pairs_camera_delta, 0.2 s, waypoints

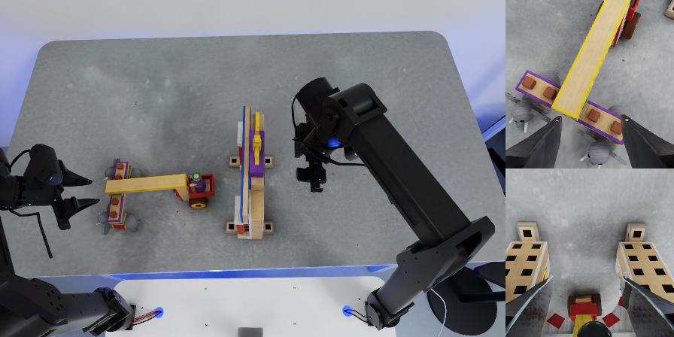R 101 -6 714, -26 39 88, -1 91 -41, 52. L -358 52 704, 52 7 85, 49 79 -36, 47. Camera 847, 0 -41 -91

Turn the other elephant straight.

R: position x=+0 y=+0 z=+0 rotation rx=+0.1 ry=+0.0 rz=+0.0 grip=-1 | L: position x=-1 y=-3 z=+0 rotation rx=+0.5 ry=+0.0 rz=-0.3 grip=+1
